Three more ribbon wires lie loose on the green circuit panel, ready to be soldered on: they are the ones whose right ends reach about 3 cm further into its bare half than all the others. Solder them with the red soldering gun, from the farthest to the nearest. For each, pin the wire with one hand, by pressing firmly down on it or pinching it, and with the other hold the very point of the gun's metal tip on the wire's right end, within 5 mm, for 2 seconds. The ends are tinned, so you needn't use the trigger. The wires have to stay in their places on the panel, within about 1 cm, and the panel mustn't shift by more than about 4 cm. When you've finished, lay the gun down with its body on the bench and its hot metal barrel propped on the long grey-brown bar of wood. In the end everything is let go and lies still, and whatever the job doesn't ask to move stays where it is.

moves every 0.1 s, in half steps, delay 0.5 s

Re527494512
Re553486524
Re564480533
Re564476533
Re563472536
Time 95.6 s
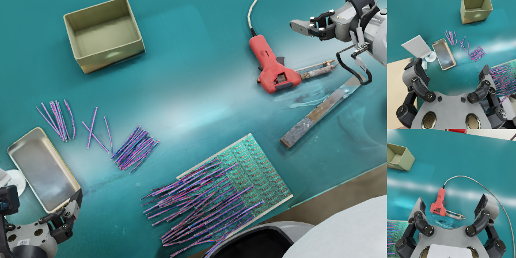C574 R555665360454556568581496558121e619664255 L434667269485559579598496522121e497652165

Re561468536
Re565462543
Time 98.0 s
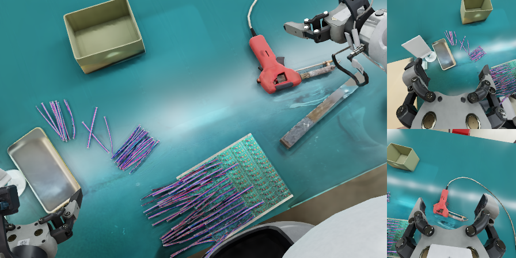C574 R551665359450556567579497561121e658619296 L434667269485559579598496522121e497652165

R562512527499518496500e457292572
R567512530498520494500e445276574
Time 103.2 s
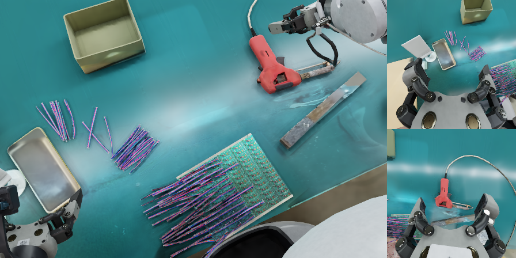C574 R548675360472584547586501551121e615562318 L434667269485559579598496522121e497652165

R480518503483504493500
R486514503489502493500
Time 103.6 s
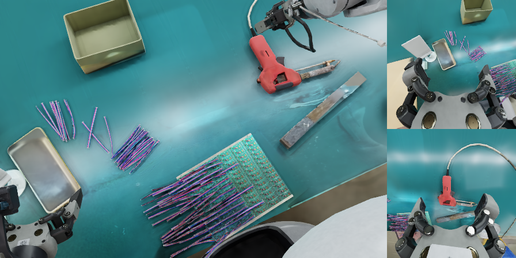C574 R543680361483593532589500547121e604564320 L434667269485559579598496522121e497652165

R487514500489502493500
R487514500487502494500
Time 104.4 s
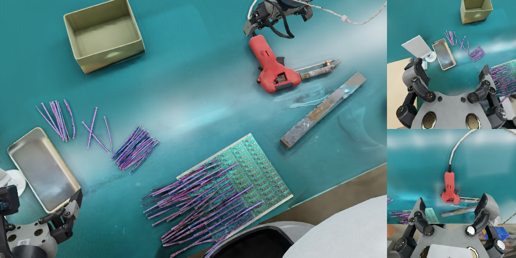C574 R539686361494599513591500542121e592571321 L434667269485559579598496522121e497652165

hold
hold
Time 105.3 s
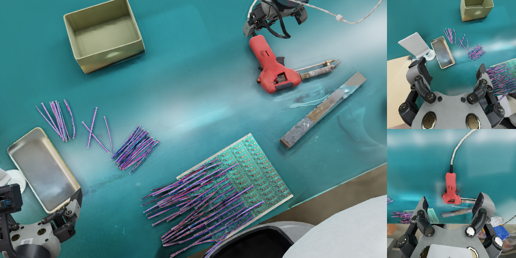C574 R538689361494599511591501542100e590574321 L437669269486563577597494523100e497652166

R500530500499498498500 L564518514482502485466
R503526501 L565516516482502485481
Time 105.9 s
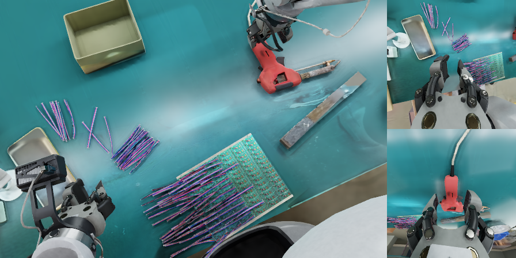C574 R538702360495600508590501543063e586583322 L456674274498578562594480529011e491653169

R501516502 L560520515484500484500
R503514501 L560522514482502485500e421480529
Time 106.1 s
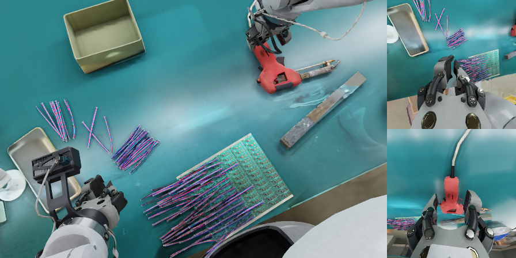C574 R538704360496600507590501543063e585585322 L463676275503582557592476531000e488654171

R501514504 L564526514480502484500e423482541
R501514504 L553524514483502487500
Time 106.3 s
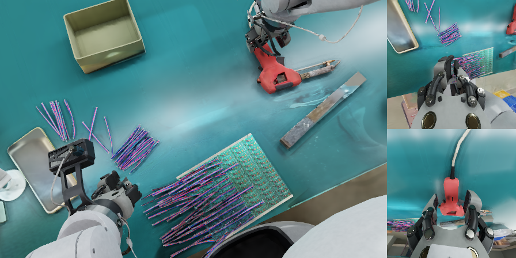C574 R538706360496600507590501543063e585587322 L469678276508585552590472533000e482654173

R501512502 L556524515484500484500
R503510501 L565526516481498481500e467496553
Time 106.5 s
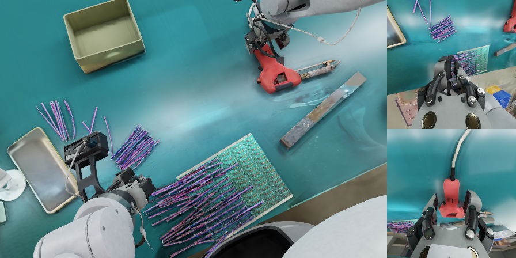C574 R538708360496600507590501543063e584589322 L476680278513588546587468536000e476653176

R501508504 L558524514482500483500e473494551
R501508504 L551526514486502490500
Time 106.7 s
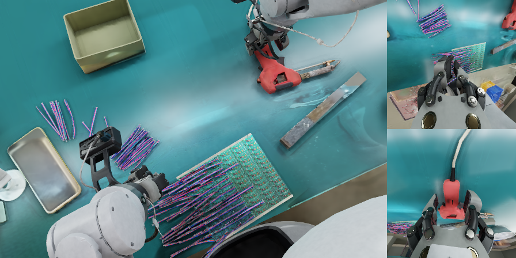C574 R538709360496600507590501543063e584590322 L482682279519589540585464539000e469652179

R501508504 L558530516488500489500
R503508501 L553524512492500490500
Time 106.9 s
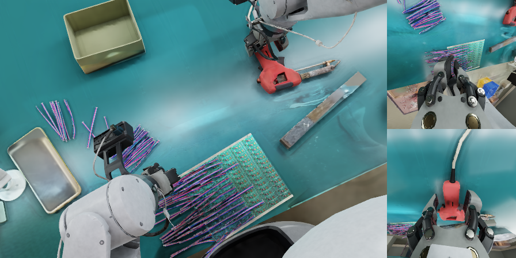C574 R538710360496600507590501543063e584591322 L488685281524591535583462541000e464651184

R501504504 L542524511e491498522
L538524512e486494520
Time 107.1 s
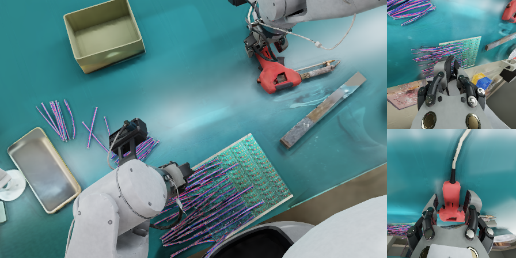C574 R538711359496600507590501543063e584591322 L493687282529591530580459544000e462651187

L525520506
R503500501499500498460 L525516504
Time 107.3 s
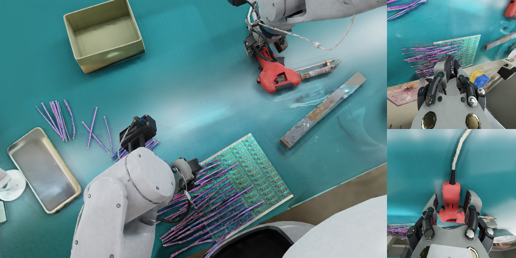C574 R538712360496600507590501543063e584592322 L499690284534591524578459546000e462651193

R503500501499500498460 L522514507
R501500502502500499460 L521514506e498500511
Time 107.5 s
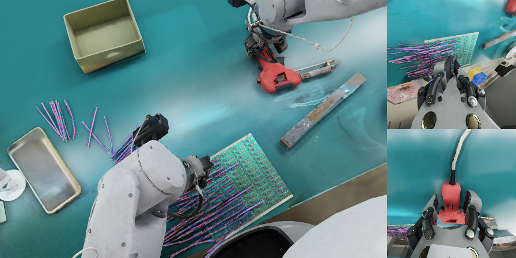C574 R538713360496600507590501543063e583593322 L505693285537590523577457548000e463652195

R500500500500500500461 L516512503e493498511
R500500500500500500462 L509510501
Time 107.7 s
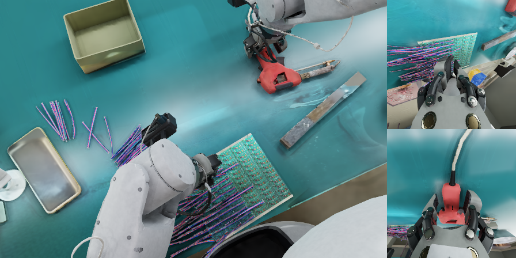C574 R538713360496600507590501543063e583593322 L508695286537590522577457548000e462652197

R500500500500500500462 L509510501
L510508503
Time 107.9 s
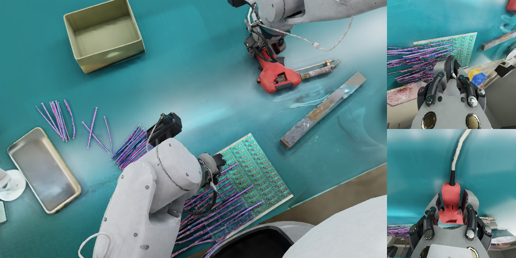C574 R538713360496600507590500543046e583593322 L510696286536590522577457547000e463652198

L510508503
L508508504
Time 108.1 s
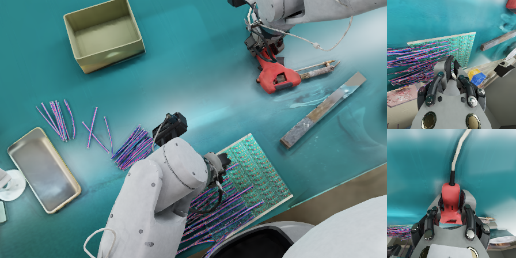C574 R538713360496600507590500543040e583593322 L513698287537590522577457548000e463652198

L507508502
L504504501
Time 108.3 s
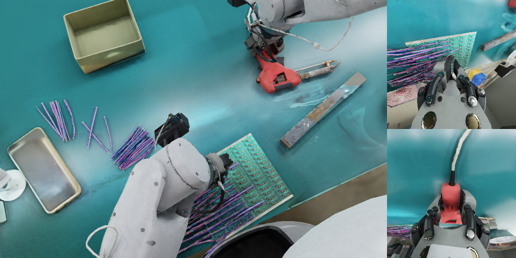C574 R538713360496600507590500543040e583593322 L513698287537590522577457547000e463652199

L504502501
hold
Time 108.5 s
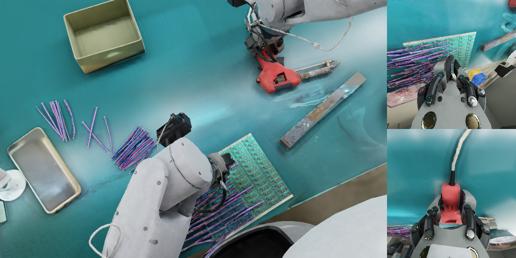C574 R538713360496600507590500543040e583593322 L514699287537590522577457547000e464653199

hold
hold
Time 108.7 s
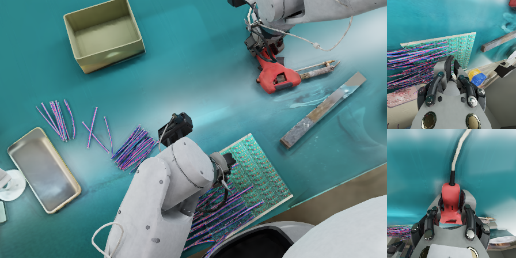C574 R538713360496600507590500543040e583593322 L515700288537590522577457548000e464653200

hold
R499482498 L500504500
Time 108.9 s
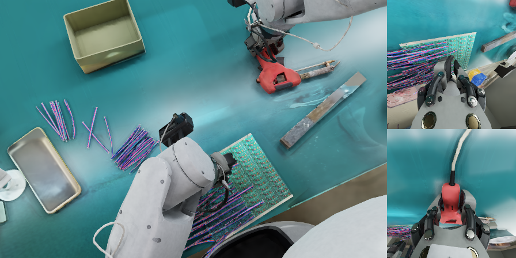C574 R538713360496600507590500543040e583593322 L515700288536590522577457548000e465653200

R496464495 L500506500
R488440502502512506490 L501510497
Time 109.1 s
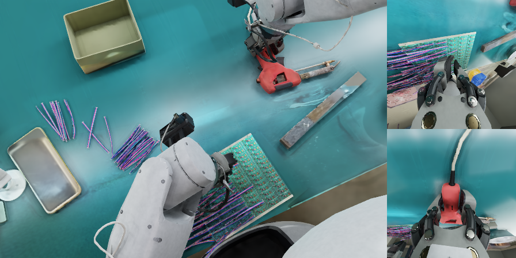C574 R538713360496600507590500543040e583593322 L515700288537590522577457548000e465653200

R478424510504524511490 L501512497
R482444510503516509490 L501508497
R482452510503520509490 L502506499
R484450508504530511490 L502508499
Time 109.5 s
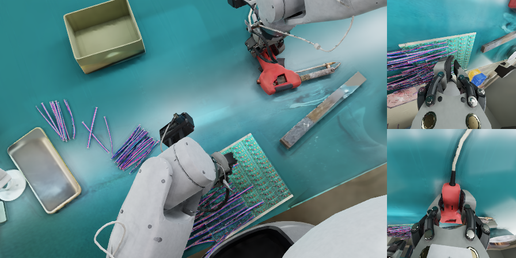C574 R538712359497600507590500544039e583592322 L515701288536590522577457548000e465653200

R479446507506534517490 L502512499
R481450506506534517490 L501512497
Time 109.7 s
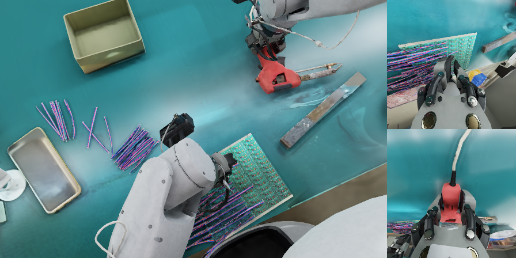C574 R537706359495600508592501538039e585587323 L515702288536590522577457547000e465653199

R485458499503534516490 L501510497
R487462498503532516490 L502510499
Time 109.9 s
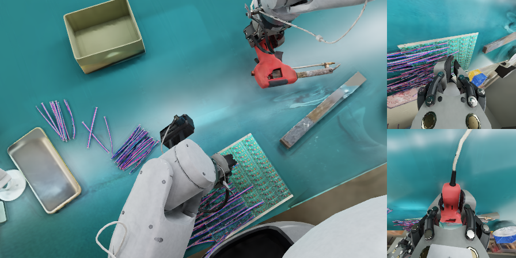C574 R536701359493599510595504532039e588584323 L515703288536590522577457547000e466654199

R490466495505534515490 L502508499
R492470494505534515490 L502508499
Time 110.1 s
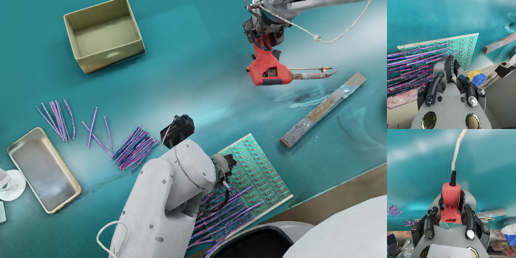C574 R535698360491599511597506524039e590582323 L515703288536590522577457547000e466654199

R494474489504532518490 L502508499
R498476488504534518490e529490499 L499508498
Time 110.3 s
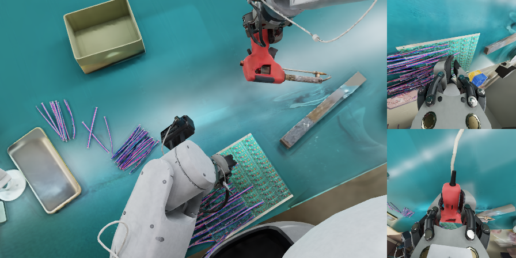C574 R533693360487598516599512509039e595580324 L515705288536590522577457547000e466654199

R501480483503534516490e525490498 L499508498
R501480485505532515490 L500508500
